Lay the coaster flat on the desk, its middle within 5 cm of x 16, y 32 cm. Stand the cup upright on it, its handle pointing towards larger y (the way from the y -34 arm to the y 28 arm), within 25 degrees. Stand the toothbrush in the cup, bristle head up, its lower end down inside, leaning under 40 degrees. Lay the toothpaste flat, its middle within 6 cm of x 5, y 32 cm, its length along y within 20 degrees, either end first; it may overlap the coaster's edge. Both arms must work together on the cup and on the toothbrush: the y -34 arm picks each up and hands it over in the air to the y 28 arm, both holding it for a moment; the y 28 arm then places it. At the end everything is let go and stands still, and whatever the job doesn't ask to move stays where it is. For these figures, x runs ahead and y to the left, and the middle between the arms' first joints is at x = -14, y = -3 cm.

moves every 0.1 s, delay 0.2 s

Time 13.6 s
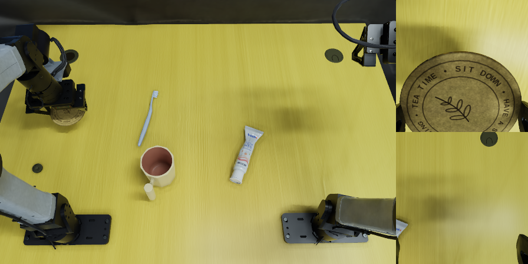C565 R586608342499587549600501500098 L411668345499600510599500512092

L501528497
L501528497
L501520497
L501514497
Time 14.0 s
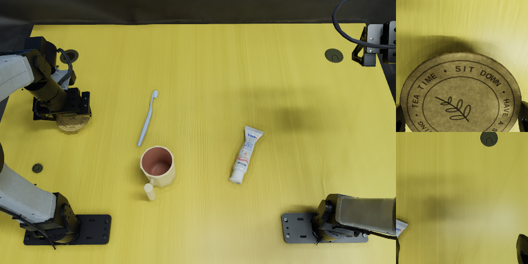C565 R586608342499587549600501500098 L411678345499600510599500512092

L501506499
L500502500
L500501500499500500514
L500500500500500500506
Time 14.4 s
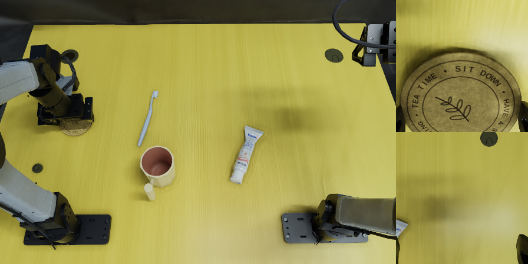C565 R586608342499587549600501500098 L411681344499600509599500512092

hold
hold
hold
hold
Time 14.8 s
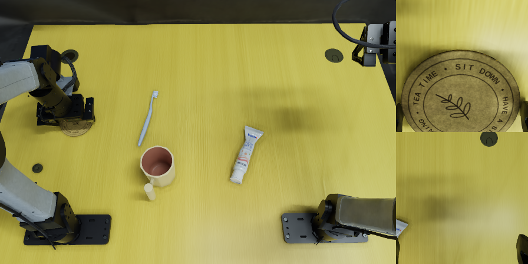C565 R586608342499587549600501500098 L411681344499600508599500512097

L500489501
L500480501
L500462503
L499444512505500501500
L498441517508500501500
L498449517509500501500
L499467512506500501500
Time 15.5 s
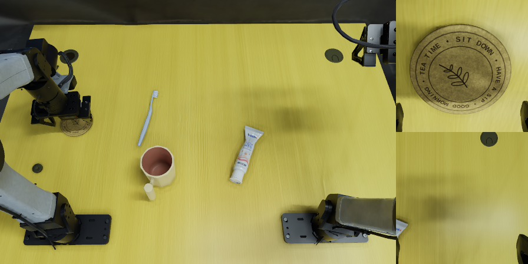C565 R586608342499587549600501500098 L411671342500600503599500512097

L499479509505500501500
L499485508505500501500
L500486507505500501500
L500486507505500501500
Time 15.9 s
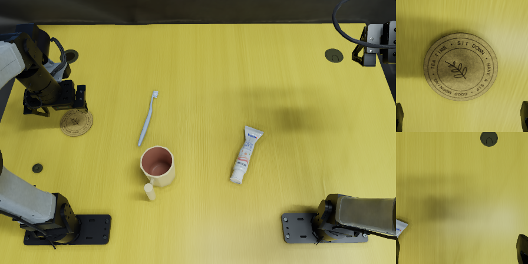C565 R586608342499587549600501500098 L411666343499600505599500512097

L500486507504500501500
L500488507504500500500
L500492505
L501497501
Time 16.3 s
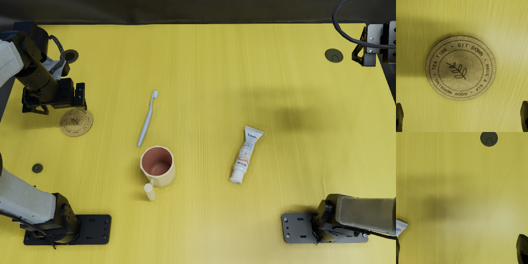C565 R586608342499587549600501500098 L411663344499600508599500512097

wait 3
L503499502
L510499506500501500500
L520497512500503501500
L535498517499505501500
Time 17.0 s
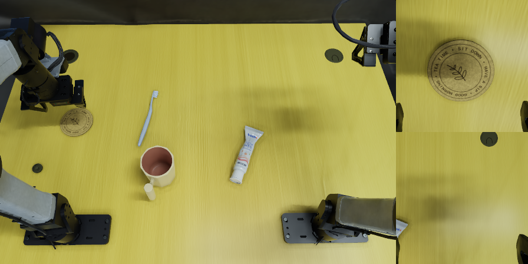C565 R586608342499587549600501500098 L411662345499600509599500512097

L547501520498505501500
L558505520497505501500
L569505518497506502500
L579504514498506502500
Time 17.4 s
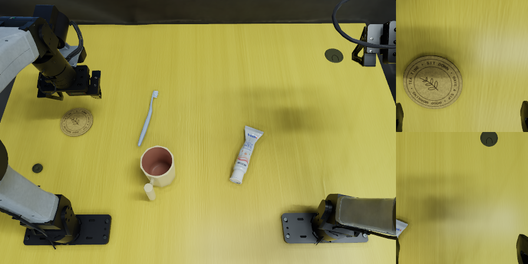C565 R586608342499587549600501500098 L424659351500599512600499503097

L589505507499506503500
L595507498499506503500
L600510487500506503500
L600512475500506503500
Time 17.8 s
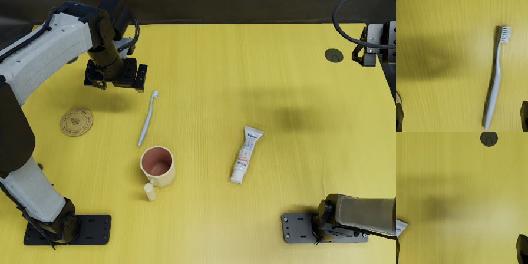C565 R586608342499587549600501500098 L459656355503599512599499486097

L598513463500505503500
L594514454501505503500
L586516447501504503500
L576518443501503503500
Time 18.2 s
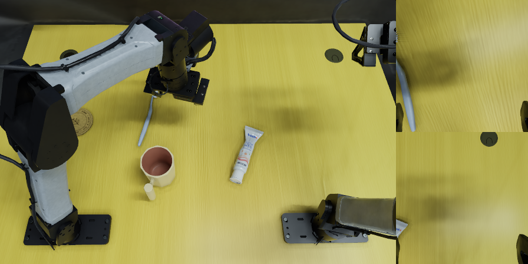C565 R586608342499587549600501500098 L495656343505599513596499472097

L564519442502502503500
L552519445502502503500
L540518452502501503500
L528517464502499503500
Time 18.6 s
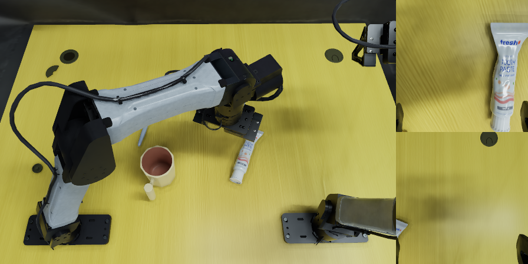C565 R586608342499587549600501500098 L518658324508599513593498462097

L515517479502498503500
L505516493502497504500
L500516501501497505500
L499516504501497505500
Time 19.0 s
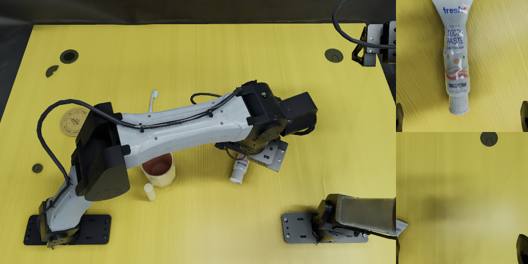C565 R586608342499587549600501500098 L529658310510599514591497459097

L498517504501498505500
L498517504501498505500
L498516503501499505500
L498513503501499504500
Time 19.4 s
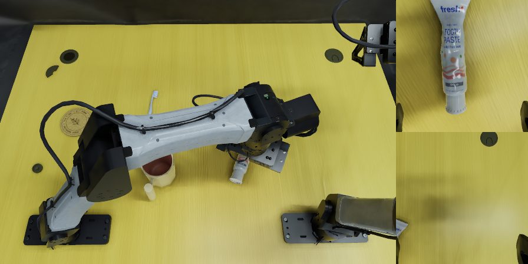C565 R586608342499587549600501500098 L529659310509599514592497460097

L498507502
L499502501
hold
hold
